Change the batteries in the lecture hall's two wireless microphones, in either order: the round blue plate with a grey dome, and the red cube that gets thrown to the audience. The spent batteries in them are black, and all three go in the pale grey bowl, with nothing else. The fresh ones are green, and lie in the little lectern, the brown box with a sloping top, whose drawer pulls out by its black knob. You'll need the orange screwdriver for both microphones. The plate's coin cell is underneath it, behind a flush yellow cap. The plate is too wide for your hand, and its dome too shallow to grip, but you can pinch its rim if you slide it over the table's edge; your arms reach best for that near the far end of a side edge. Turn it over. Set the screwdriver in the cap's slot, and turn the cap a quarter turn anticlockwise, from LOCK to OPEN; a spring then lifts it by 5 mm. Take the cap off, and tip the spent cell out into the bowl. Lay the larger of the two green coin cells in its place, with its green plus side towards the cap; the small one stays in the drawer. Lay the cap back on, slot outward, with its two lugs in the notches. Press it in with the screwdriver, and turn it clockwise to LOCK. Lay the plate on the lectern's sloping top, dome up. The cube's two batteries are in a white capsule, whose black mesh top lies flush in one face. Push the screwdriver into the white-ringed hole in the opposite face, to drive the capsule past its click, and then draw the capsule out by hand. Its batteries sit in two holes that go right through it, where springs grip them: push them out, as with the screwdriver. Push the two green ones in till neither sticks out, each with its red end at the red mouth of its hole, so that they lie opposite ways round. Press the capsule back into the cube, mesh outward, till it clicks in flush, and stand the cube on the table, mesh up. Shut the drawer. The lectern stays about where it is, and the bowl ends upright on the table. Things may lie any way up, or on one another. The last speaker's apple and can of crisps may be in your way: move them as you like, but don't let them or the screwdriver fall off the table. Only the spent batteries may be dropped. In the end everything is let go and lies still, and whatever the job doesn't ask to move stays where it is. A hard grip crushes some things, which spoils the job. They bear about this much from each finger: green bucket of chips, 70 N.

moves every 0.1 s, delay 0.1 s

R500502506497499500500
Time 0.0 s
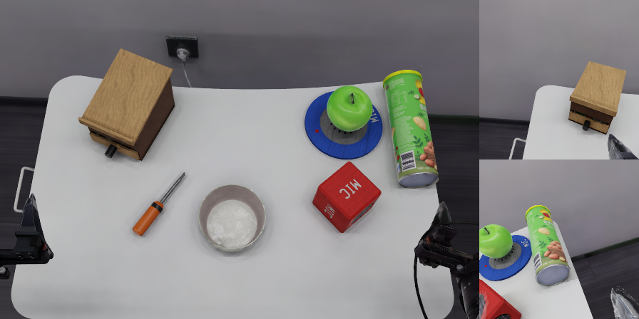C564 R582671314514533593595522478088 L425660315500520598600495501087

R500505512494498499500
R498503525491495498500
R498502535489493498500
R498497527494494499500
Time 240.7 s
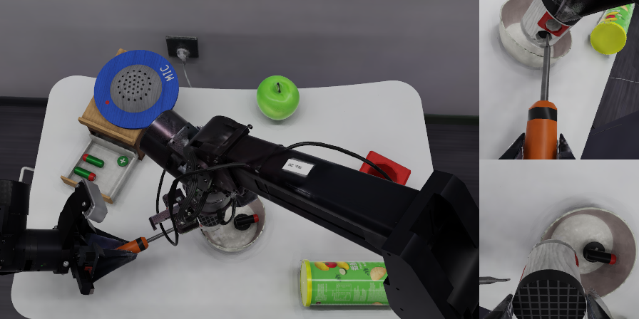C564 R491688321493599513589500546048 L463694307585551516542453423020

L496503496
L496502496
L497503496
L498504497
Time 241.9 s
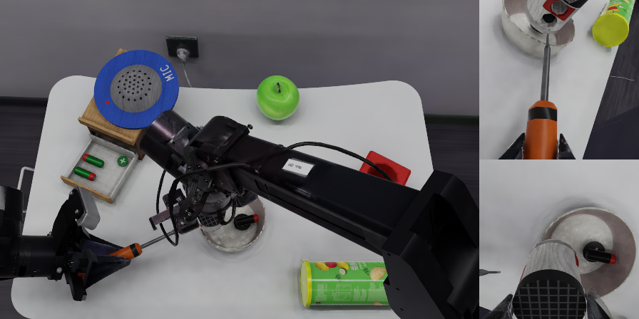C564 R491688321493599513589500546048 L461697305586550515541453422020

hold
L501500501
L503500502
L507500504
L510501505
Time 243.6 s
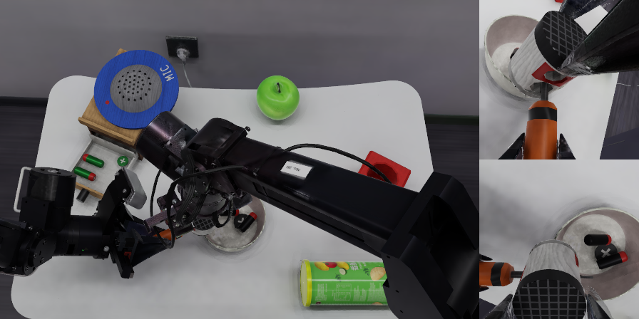C564 R489688320490599511588504547048 L477697313586548514540452422020

R509501504501501496490 L495502502
R505501502 L491502500
R502501500 L483502495
L480500492
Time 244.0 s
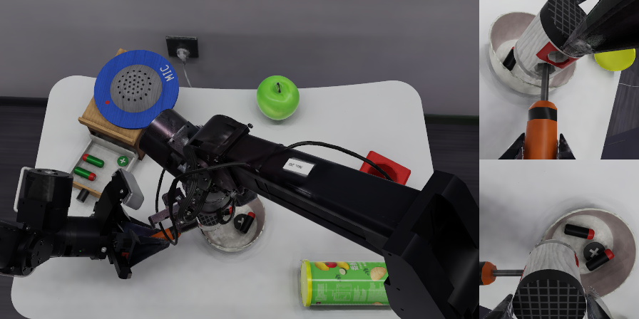C564 R491688321493599513589500546048 L473698312586549515541452423020

L484500492
L487500493
L488499494
L489499494
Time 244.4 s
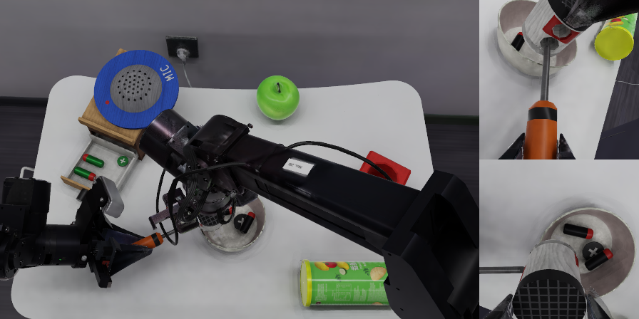C564 R491688321494599513589500546048 L468698310586549515541452423020

L491500495
L493500495
L495500497
L495499497
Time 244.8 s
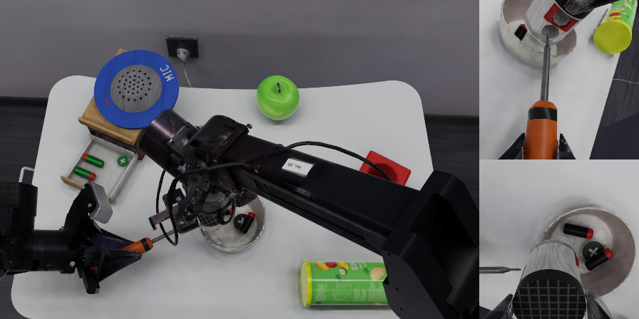C564 R491688321494599513589500546048 L465698308586549515541452423020

L494499497
L493499497
L496499498
hold
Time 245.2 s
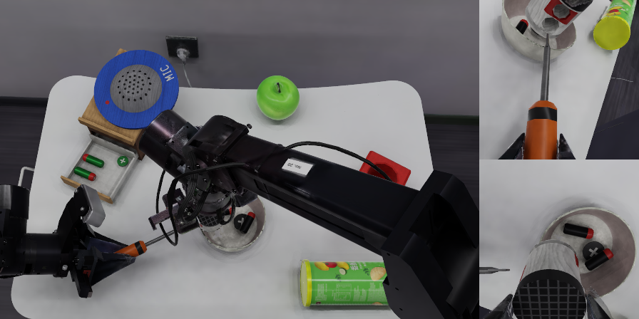C564 R491688321494599513589500546048 L463698306586549515541452423020

hold
hold
hold
hold
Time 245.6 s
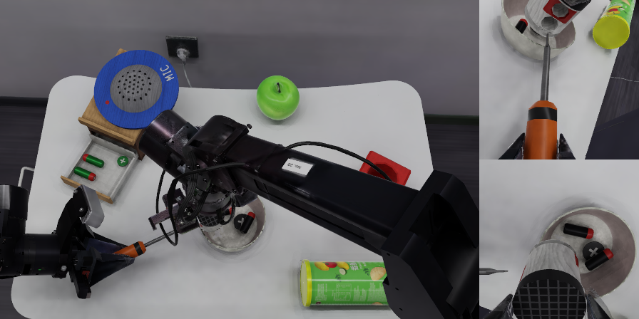C564 R491688321494599513589500546048 L462698306586549515541452422020

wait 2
R500499501503500502490 L496501499501501500490
R499499501506499503490 L492501497502502501490
R497496502512498506490 L490505500505504502490
R495492504516497510490 L490508502509506503490
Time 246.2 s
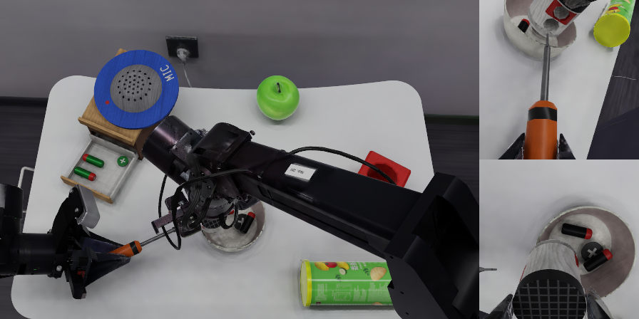C564 R492689320492598518588499547048 L460698306585550515540456420020

R493491506519496511490 L492510507513507505490
R493490509520496512490 L494511510515508506490
R492490508520496512490 L494513513516509507490
R492489509520496512490 L493514514517508507490
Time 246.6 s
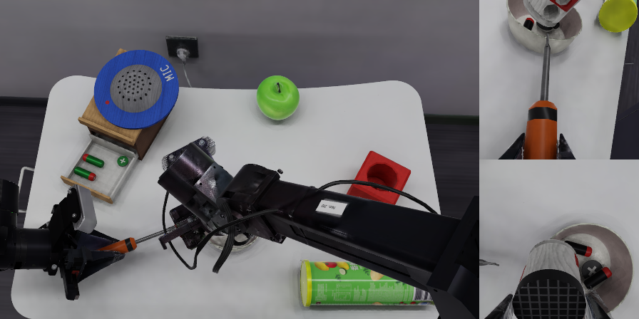C564 R492688321480591536586499551048 L458701309585551515534470411020

R492489508521496512490 L493514513517508507490
R492488508521497512490 L494514513517508508490
R491486508521497513490 L494517512514507507490
R492486508520497512490 L495519509511506506490
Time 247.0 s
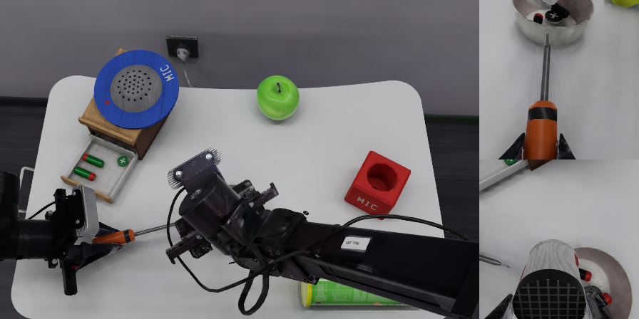C564 R491687321467578554584498555048 L456705314583554518526492404020

R493487507515498509490 L496514505507503504490
R494487507512498508490 L497513503504501503490
R495488506512498508490 L498514501
R496489505511498507490 L498513500
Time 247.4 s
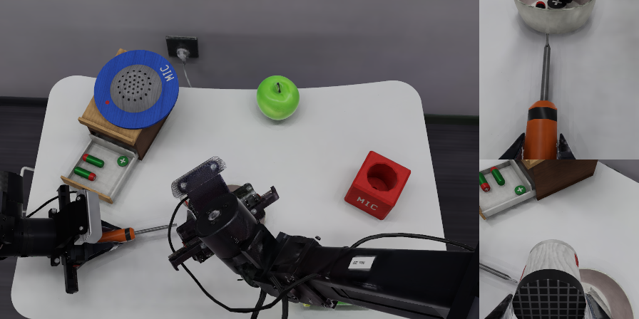C564 R490686323458565564582496557048 L455710316582554519522501402020

R495489504510499507490 L498512500
R496491504508499506490 L498510500
R496492503512498507490 L498509500
R496491504516497510490 L498508500
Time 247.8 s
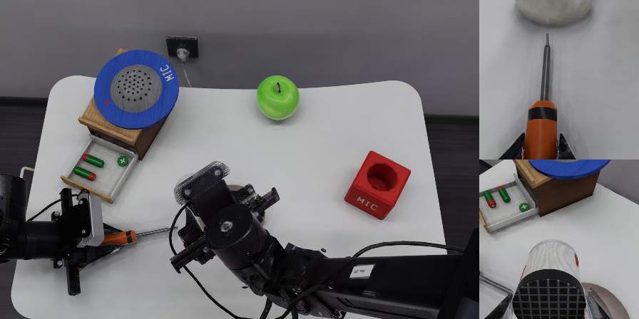C564 R489684323453555569581495559048 L455713316582555519522501402020

R495488504519497512490 L498506500
R494483505521497513490 L498505499
R495483504517497511490 L498504499
R496484503513498509490 L498504499
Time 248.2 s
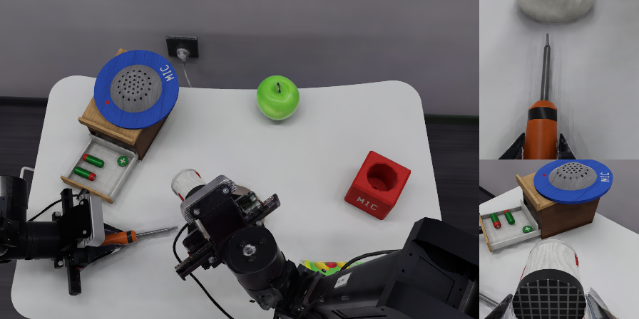C564 R488684324445536576579492561048 L455714317582554519522502402020

R497487502508499506490 L498504499
R499491502504499504490 L498504499
R500493501502499503490 L499503499
R500495500
